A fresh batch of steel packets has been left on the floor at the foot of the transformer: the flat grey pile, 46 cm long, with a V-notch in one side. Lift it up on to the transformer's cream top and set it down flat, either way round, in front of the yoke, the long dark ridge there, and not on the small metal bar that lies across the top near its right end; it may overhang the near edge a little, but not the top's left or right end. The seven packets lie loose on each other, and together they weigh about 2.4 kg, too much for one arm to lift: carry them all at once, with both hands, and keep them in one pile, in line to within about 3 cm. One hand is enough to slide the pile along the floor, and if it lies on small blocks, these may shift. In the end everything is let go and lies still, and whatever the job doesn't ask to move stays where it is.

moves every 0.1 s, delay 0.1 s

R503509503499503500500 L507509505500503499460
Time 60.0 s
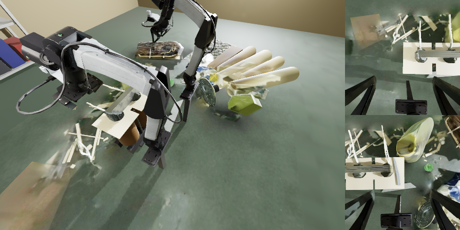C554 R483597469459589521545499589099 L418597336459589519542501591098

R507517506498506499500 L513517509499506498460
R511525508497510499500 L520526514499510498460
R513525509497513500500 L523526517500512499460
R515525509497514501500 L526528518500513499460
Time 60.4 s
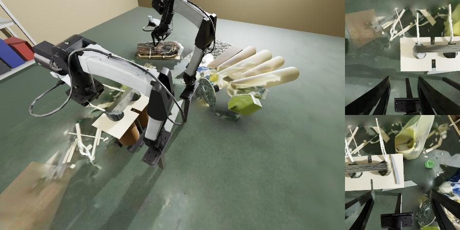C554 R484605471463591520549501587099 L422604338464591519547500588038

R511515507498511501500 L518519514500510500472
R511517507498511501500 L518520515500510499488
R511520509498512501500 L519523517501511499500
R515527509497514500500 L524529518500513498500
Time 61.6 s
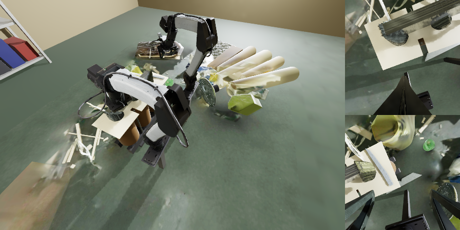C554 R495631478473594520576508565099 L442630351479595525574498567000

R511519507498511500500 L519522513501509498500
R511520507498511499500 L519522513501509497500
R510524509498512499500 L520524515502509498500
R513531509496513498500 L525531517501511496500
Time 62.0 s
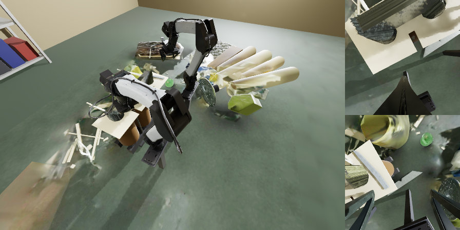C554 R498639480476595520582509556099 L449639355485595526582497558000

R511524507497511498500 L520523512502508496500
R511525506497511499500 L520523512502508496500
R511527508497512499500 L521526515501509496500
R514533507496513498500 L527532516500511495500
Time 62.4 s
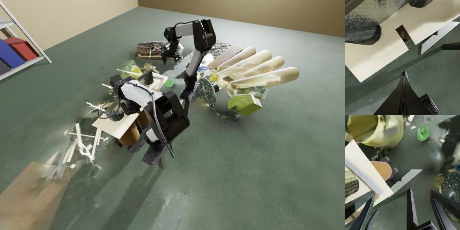C554 R502648482479596519588510546099 L455647358490596527588495548000

R510525505496510498500 L521525511500507496500
R510525504497510498500 L521526510500507495500
R510527507497511499500 L521528513501508496500
R514534506496513498500 L526534514500511494500
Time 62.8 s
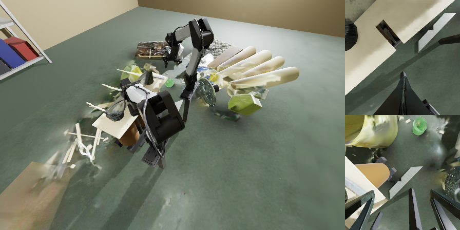C554 R504657484483597517592510537099 L461656363496596527592493538000

R512525503496511498500 L522526509499508495500
R511525502497510498500 L522525509499508495500
R510527504498511498500 L523528512500508495500
R512535503496513498500 L527534512499510494500
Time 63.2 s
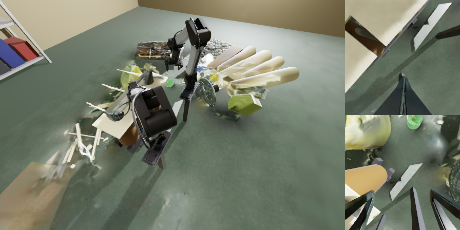C554 R507666485485598516596510527099 L467665367501596527596491528000

R511527501496510498500 L523526506498507494500
R511526500496510498500 L522526506499507495500
R510527502498511498500 L523528510500508495500
R512534501496512497500 L527535510498510494500
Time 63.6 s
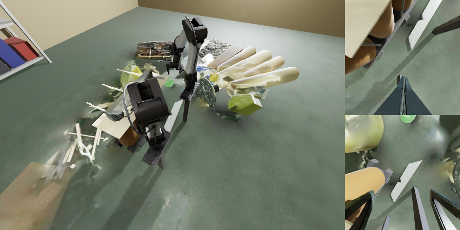C554 R510676486488598513598510517099 L473675371507596526598488518000

R511526498496510497500 L522526504498507494500
R510526498497510498500 L522526504498507495500
R509529500498510498500 L523529508499508495500
R511535497496511498500 L526535509498509494500
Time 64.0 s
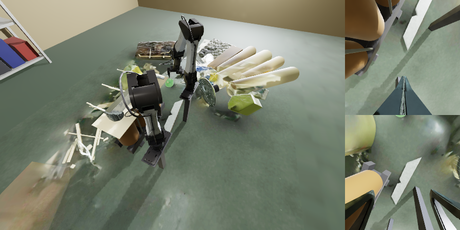C554 R512686486491599511599509508099 L479684374512596524599485509000

R510527495496509497500 L521526503498507495500
R509526495497509498500 L520525505498506495500
R508528498498509498500 L520528510500507495500
R510535494497511498500 L523535511499509495500
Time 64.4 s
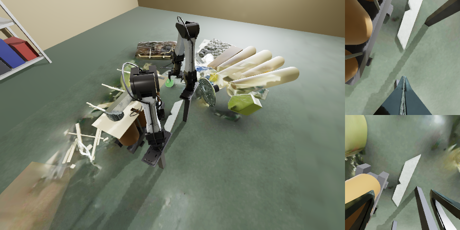C554 R514695485492599509600508500099 L485695376517597520598483501000

R510526493497509497500 L518523512500506496500
R509526493497509497500 L517523515501507496500
R507528495498509498500 L518527518502507496500
R508535492497509498500 L520534518501508495500
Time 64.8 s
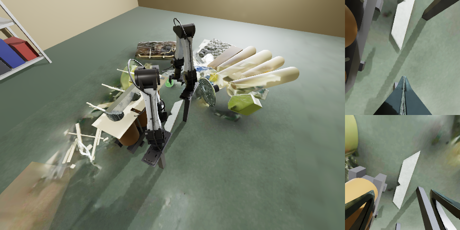C554 R516705483494600507599506492099 L490705378521596516598480494000

R508526492497508498500 L517525512500506496500
R508526492497508498500 L516525513501506496500
R507528494498508498500 L517528516502507496500
R507534491497508498500 L519536516501508496500
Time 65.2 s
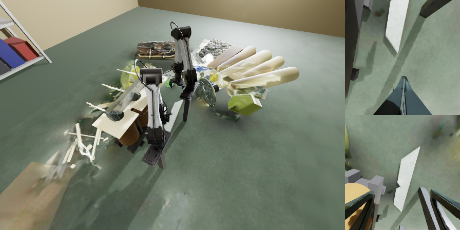C554 R517715480496600504599505485099 L494715381524596514597478488000

R506525495498507498500 L516526510501507496500
R503525499500507498500 L515526510501507496500
R501528503501507499500 L516530513502507496500
R502534499500507499500 L518538514502508496500
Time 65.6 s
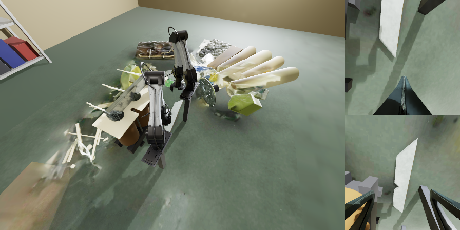C554 R519724476497600501598503479099 L498726385526596512595476483000

R503525497500506498500 L516528508501506497500
R502526498500506499500 L515527508501506497500
R501529500501506499500 L515531511501506496500
R502536497500506499500 L516538513501507496500
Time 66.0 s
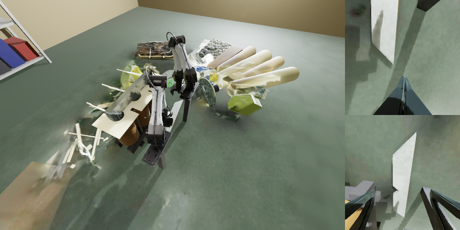C554 R520733474498600500596502473099 L501737387528595510594474478000

R502526496499505498500 L514528507501506496500
R501526498500504498500 L513528506501506497500
R499527502501504499500 L513530507501505497500
R500530500501503499500 L513532507501505497500
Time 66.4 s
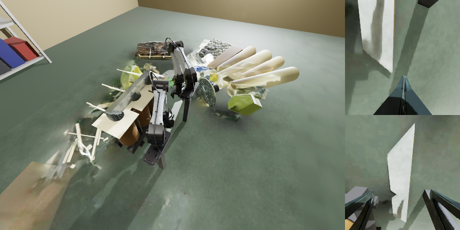C554 R521743471499600498595501469099 L504748390530595509593473474000

R501526499 L512528502500505497500
R500518499 L510519501500504497500
R499515502501502499500 L508516501500503497500
R498514504 L507514500500503497500
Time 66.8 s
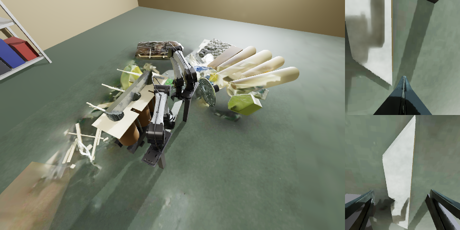C554 R522750470499600498594500467098 L506756392531595509592473471000

R498513504 L507515498500503497500
R499512502 L507513496499502497500
R499511503 L507512496499502498500
R499511504 L507510497500502498500
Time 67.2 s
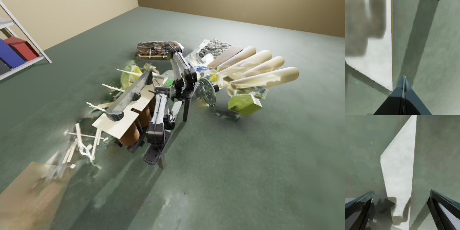C554 R522754470499600497594500466098 L506760393532594509591472471000

R499510504 L507510498500502498500
R499510504 L506510498499502498500
R499508504 L505508498
R499505504 L505505498
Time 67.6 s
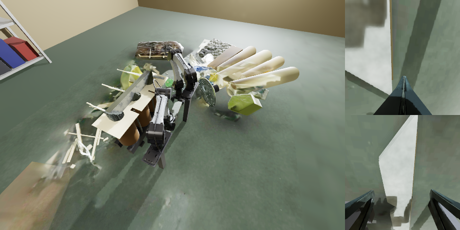C554 R522756470499600497594500466098 L507763393532594508591472470000

R499504504 L505503496
R499503504 L505503496
R499503504 L505503496
R499503504 L505503496
R499503504 L505503495
R499503504 L505502495
R499503504 L505503495
R499503504 L505502495
R499503503 L505502495
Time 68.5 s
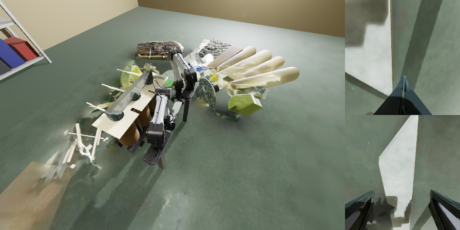C554 R521756470499600498594500466098 L507763393532594509591472470000

R500502501 L505503495
L505503495
L505502495
L505502495
L505503495
L505503495
L505503495
L505503495
L505503495
L504502496
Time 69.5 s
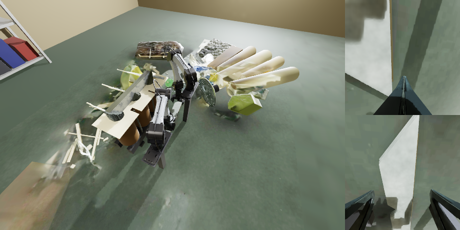C554 R521757471500600499594500466098 L507764393532594508591472470000

L503500498
L502500500
hold
hold
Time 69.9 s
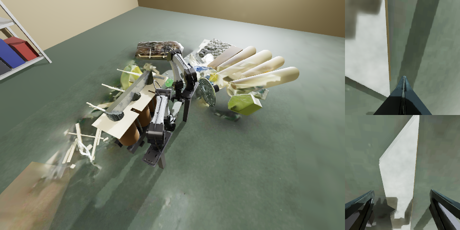C554 R521757471500600499594500466098 L508764392533594507590470469000

R499502501497500502500 L497494514500501505540
R497504501494500505500 L493488528500501511540
R497503501495499505500 L493488530502500511540
R497503498493499506500 L490483545505500514540
R496504496491498507500 L487479555505500517540
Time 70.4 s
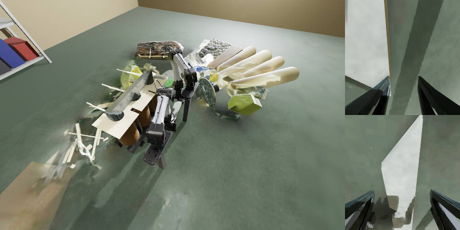C554 R521758473499600497594500465098 L507764392527596500592474469059

R496503496493498507500 L489479552507500514530
R495503498493498508500 L489480555509499514514
R495502495492498508500 L488484548506499515505
R495503496492499508500 L488487545505499515500
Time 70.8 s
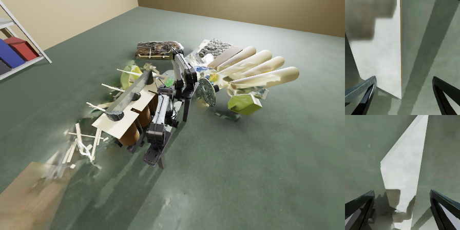C554 R521760472495599490594502466098 L505762402515599500593485467098

R495501497495499506500 L490489536506499511500
R496500496495498506500 L490493527504498510500
R497500496495499506500 L489497518502498510500
R497500496495499506500 L490499521503498510500
